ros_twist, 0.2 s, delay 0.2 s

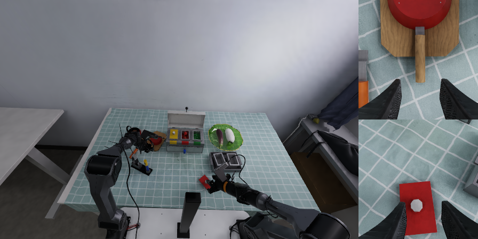R 210 -149 75, 53 38 -76, 58 -82 0, 36. L 399 243 65, 31 -12 -94, -38 -93 0, 40. Camera -110 38 865, 70 0 -71, 2 -100 2

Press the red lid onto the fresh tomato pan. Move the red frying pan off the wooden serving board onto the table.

right_twist: {linear: {x: -0.020, y: -0.007, z: -0.011}, angular: {x: 0.02, y: -0.01, z: 0.05}}
right_gripper: {position: 0.037}
left_twist: {linear: {x: 0.000, y: -0.001, z: 0.002}, angular: {x: 0.00, y: 0.00, z: 0.00}}
left_gripper: {position: 0.040}
